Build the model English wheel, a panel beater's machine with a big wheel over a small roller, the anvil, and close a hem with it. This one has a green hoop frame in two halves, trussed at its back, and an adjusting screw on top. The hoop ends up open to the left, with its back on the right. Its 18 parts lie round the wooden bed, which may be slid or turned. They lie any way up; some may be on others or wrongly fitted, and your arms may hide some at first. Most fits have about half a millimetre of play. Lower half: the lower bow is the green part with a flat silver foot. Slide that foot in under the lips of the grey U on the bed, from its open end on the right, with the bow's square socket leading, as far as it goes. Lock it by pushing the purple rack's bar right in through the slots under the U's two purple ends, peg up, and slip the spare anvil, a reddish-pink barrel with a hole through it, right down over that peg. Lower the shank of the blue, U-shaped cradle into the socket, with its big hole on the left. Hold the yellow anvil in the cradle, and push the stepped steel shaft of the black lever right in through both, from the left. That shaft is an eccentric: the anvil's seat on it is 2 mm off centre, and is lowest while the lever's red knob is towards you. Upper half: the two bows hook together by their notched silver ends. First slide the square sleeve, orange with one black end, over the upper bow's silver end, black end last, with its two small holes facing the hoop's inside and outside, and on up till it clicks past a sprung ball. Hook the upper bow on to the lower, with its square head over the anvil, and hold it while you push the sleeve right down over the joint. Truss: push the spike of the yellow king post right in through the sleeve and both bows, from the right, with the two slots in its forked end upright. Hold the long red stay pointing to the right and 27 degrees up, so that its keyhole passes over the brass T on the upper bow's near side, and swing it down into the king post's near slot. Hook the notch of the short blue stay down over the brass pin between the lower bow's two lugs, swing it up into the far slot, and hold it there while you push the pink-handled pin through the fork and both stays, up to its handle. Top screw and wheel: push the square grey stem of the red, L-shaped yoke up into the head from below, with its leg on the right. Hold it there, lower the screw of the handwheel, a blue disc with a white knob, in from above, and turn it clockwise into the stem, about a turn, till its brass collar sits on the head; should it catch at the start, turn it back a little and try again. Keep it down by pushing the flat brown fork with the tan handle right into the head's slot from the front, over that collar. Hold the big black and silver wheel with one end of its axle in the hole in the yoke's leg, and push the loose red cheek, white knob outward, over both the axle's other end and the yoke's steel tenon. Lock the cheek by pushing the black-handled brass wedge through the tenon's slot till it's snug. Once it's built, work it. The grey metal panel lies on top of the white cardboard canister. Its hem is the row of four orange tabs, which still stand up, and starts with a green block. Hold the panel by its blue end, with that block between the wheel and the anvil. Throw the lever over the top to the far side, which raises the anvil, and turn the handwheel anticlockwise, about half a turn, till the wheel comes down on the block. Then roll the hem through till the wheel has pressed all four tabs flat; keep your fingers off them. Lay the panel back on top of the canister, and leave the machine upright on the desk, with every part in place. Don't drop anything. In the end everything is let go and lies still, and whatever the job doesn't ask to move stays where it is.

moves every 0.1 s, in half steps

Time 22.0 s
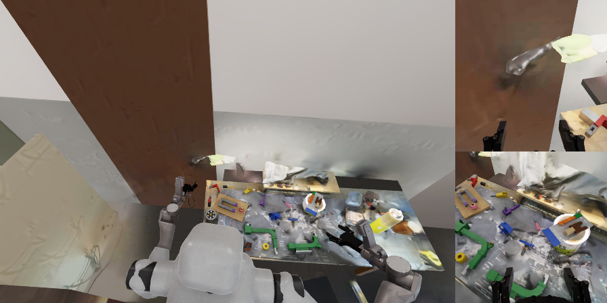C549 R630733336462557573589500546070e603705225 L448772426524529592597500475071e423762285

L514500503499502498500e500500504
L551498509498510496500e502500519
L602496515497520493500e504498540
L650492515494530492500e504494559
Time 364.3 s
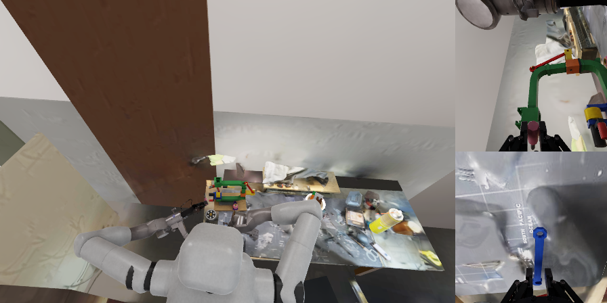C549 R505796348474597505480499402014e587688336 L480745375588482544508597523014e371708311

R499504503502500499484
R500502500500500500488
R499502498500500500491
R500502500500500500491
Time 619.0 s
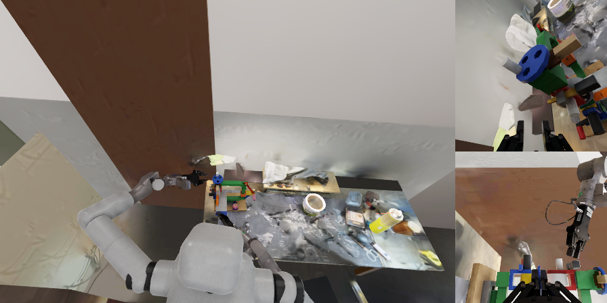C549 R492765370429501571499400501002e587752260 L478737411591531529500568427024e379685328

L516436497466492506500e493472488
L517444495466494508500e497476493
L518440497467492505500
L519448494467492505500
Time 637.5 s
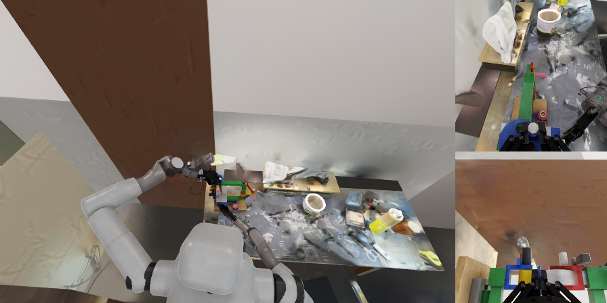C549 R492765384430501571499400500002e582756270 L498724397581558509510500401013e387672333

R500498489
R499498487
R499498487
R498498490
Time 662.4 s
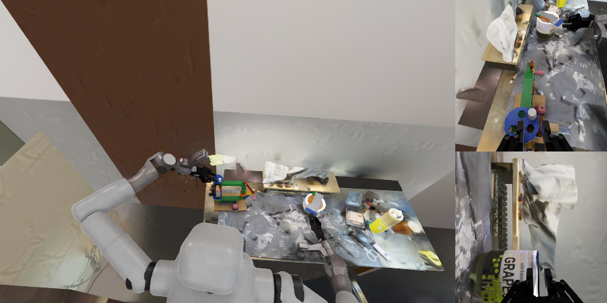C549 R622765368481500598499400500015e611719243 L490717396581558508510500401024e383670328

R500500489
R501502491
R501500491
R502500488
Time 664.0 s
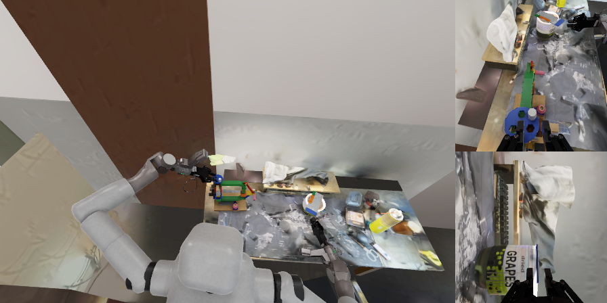C549 R623765362481500598499400500015e610717240 L490717396581558508510500401024e383670328

hold
hold
hold
hold
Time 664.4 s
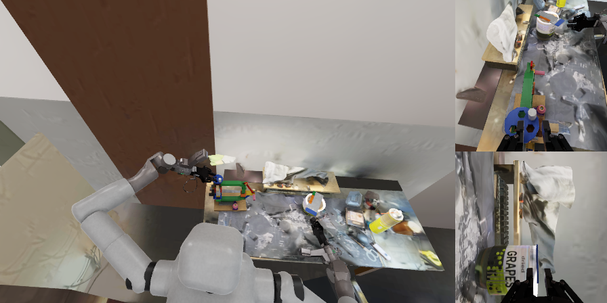C549 R623765362481500598499400500015e610717240 L490717396581558508510500401024e383670328

hold
hold
hold
hold
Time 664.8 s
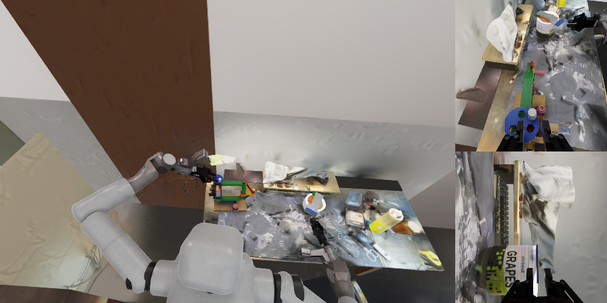C549 R623765362481500598499400500015e610717240 L490717396581558508510500401024e383670328

done
